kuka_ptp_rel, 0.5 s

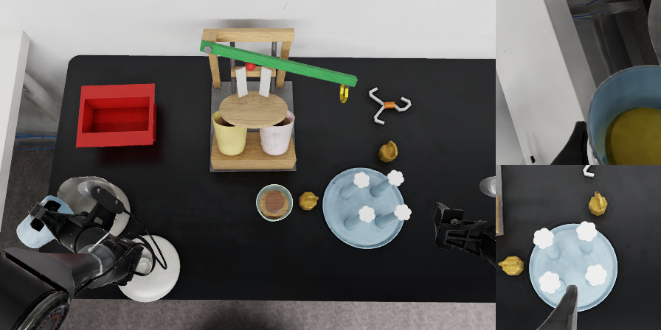R joints -9 51 -45 3 54 -3, 227 -323 327, 54 -7 -84, -13 -99 0, 86. L joints -30 114 -27 82 59 -76, 264 358 131, 37 76 -53, -33 -42 -84, 72. Camera 149 -6 859, 28 -1 -96, -2 -100 0

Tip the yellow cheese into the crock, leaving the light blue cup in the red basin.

L: PTP_REL {A1 1.03, A2 0.27, A3 -1.05, A4 0.54, A5 0.13, A6 2.16}
L: GRIP(60.2)
